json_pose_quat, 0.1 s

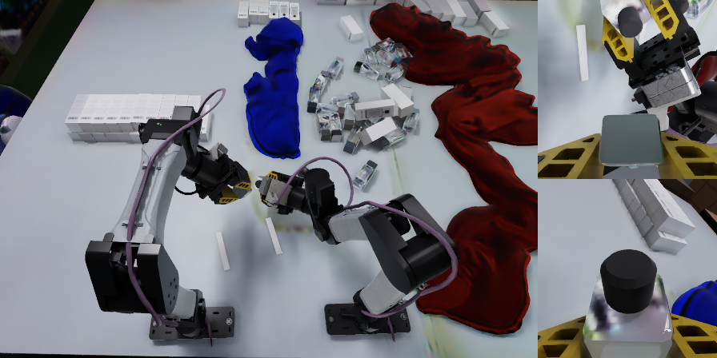R 326 26 111, 56 76 -32, 76 -33 55, 35. L 248 85 227, -1 -65 -76, 33 -72 61, 31. Camera -109 31 867, 52 -1 -86, -2 -100 0
{"right": {"position": [0.326, 0.026, 0.111], "rotation": [0.090, -0.578, -0.571, -0.576], "gripper": 0.035}, "left": {"position": [0.248, 0.085, 0.227], "rotation": [0.338, 0.926, 0.158, -0.062], "gripper": 0.031}}

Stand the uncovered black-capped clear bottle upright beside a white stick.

{"right": {"position": [0.320, 0.027, 0.087], "rotation": [0.179, -0.639, -0.501, -0.556], "gripper": 0.000}, "left": {"position": [0.248, 0.085, 0.226], "gripper": 0.000}}
